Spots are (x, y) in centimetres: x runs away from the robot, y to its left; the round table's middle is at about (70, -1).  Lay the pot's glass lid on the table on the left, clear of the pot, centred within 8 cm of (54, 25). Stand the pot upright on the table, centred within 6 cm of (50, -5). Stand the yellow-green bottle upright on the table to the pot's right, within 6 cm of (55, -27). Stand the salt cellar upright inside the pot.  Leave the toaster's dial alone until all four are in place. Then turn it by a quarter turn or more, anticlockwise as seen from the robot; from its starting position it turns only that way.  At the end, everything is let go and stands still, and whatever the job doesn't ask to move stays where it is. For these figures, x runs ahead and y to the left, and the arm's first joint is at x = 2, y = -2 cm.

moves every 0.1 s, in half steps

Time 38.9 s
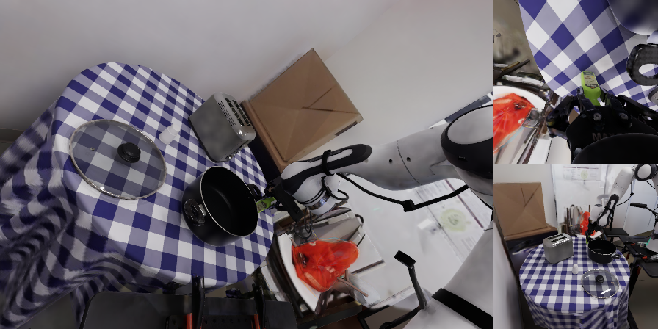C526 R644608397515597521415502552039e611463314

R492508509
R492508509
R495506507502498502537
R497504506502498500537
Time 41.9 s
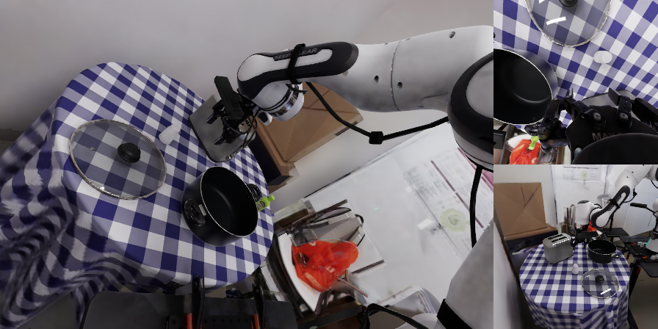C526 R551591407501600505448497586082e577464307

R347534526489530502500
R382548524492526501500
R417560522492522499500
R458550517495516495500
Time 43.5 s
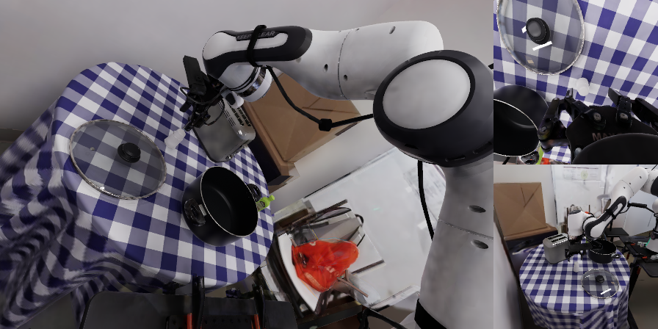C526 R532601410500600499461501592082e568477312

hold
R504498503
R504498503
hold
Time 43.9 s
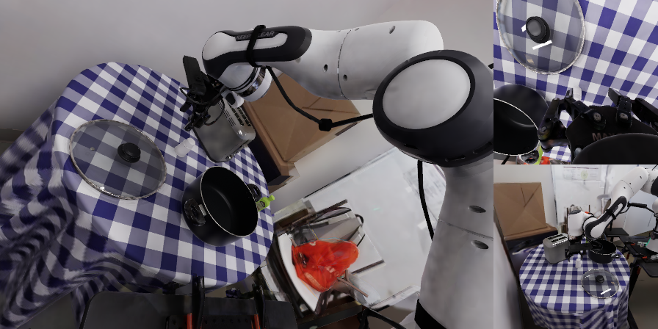C526 R532600410501600500460501592082e568477312

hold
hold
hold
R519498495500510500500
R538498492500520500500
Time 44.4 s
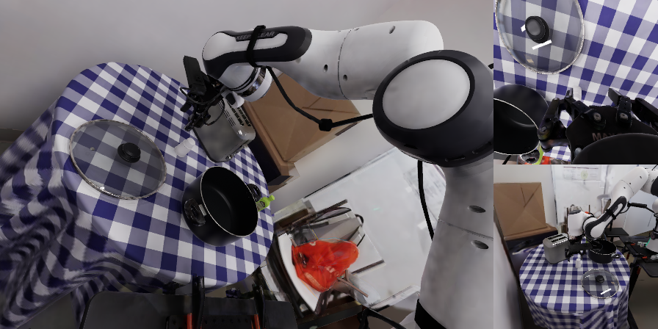C526 R533600410502600500462501593082e568477312

R567498487500532502500
R585498478500542502500
R581496476501540504500
R570490472501538506500
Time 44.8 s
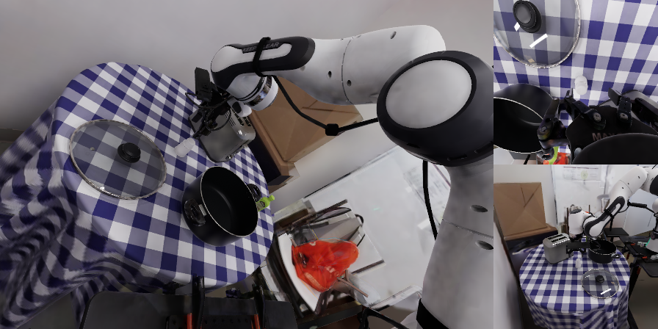C526 R545602411505600500479501598082e570475312

R539488472501526508500
R517488474500516510500
R500490478500508510500
R495492481500506510500
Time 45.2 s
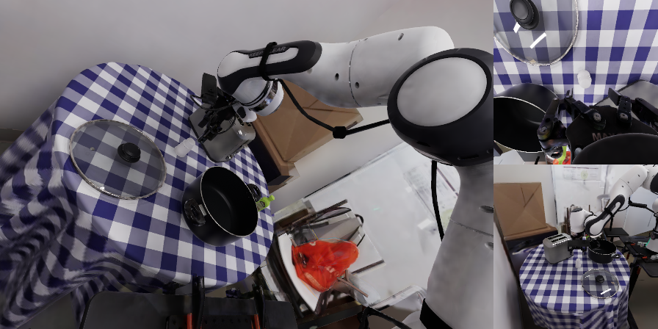C526 R549601409504600500486501599082e571473311

R495492483501504508500
R495492485501504508500
R495492485501502506500
R494494489
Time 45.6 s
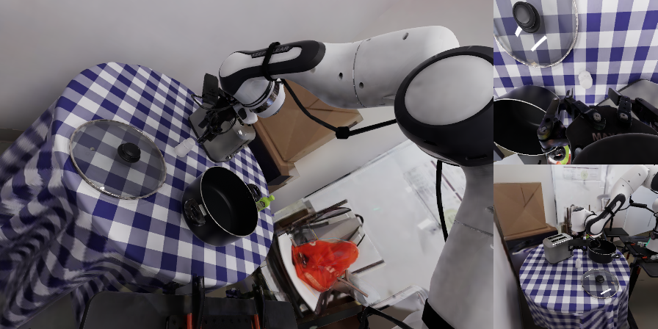C526 R549600408502600500489500599082e572472311

R495496491
R497498495
R500502500
R499502504
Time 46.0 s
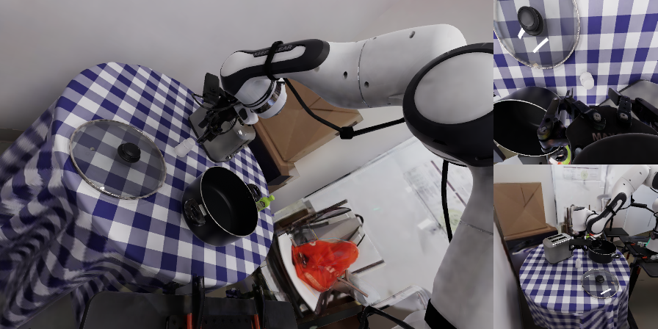C526 R548600407501600500489500599082e572470310

R501504504
R501504504
R501504504
R501504504
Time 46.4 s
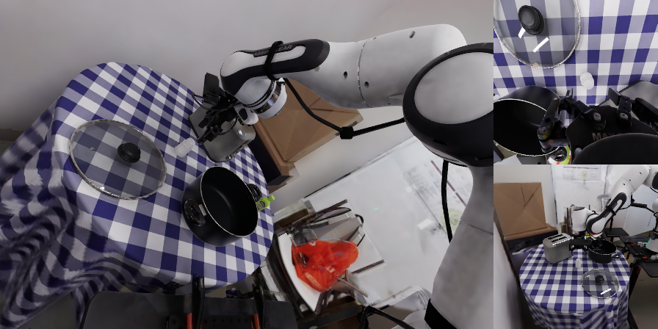C526 R548600407501600500488500599082e572470310

R501502504
R501504504
R501504504
R501524504
R501546504
R501574504
R499594506
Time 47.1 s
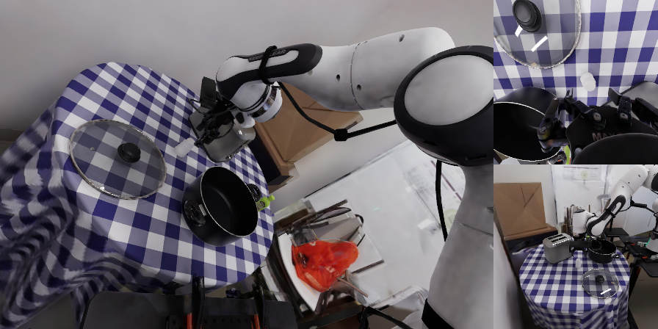C526 R549605406501600500488500599082e571473311

R497596508
R494588511
R494560513
R493534515
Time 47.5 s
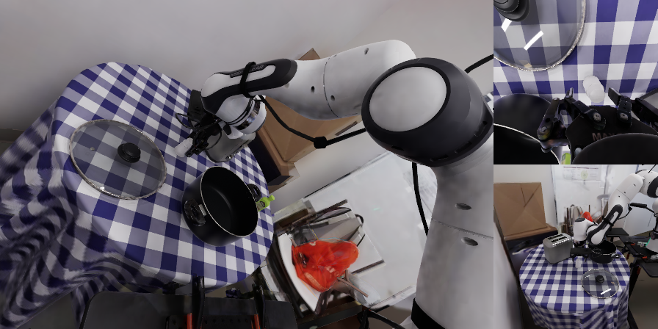C526 R550617406502600500488500599082e569480315

R491512515499500504494
R492500513499500504494
R492498511499500504490
R492500509498500502495
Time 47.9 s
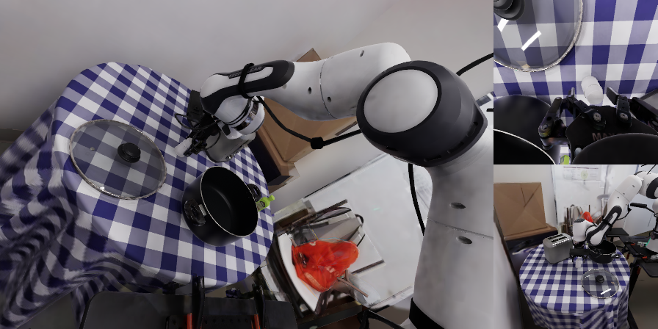C526 R549618407501600501488500599073e569481315

R493500505498500502491
R496502501498500500495
R498502498498500500491
R501500496498500500495
